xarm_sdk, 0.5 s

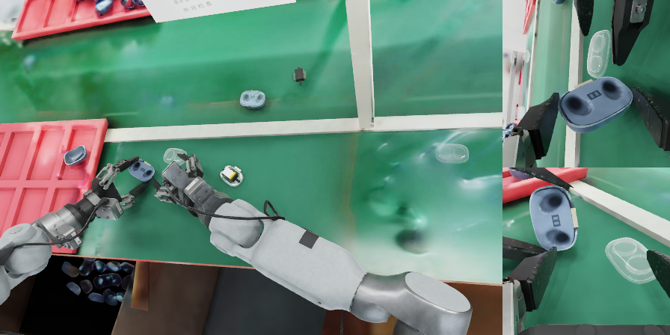R 517 288 24, 57 74 -35, 79 -61 -1, 79. L 505 347 34, 79 -46 -41, -51 -11 -85, 63. Camera 145 -196 846, 39 29 -87, 12 -96 -27
right.set_servo_cartesian([517.4, 288.4, 24.1, -179.1, -69.7, 51.4])
right.set_gripper_position(673)
left.set_servo_cartesian([505.3, 346.6, 34.0, -115.7, -18.6, -111.4])
left.set_gripper_position(530)

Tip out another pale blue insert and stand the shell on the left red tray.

right.set_servo_cartesian([521.7, 300.8, 22.9, -179.3, -69.8, 51.6])
right.set_gripper_position(671)
left.set_servo_cartesian([505.7, 347.3, 35.1, -115.6, -18.7, -111.2])
left.set_gripper_position(362)
